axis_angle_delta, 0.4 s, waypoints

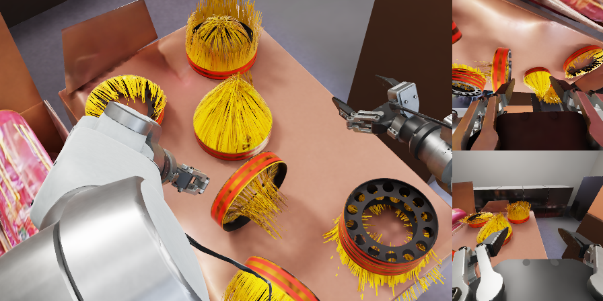R 540 -205 910, 95 16 -26, 16 -99 0, 100. L 492 142 907, 32 -42 -85, 83 56 3, 69. Camera 34 260 1710, 49 -20 -85, -38 -93 0

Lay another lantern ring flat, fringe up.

left position: -6.0 -4.9 2.1; rotation: 0.25 0.26 -0.93 14.2; gripper: 7.1
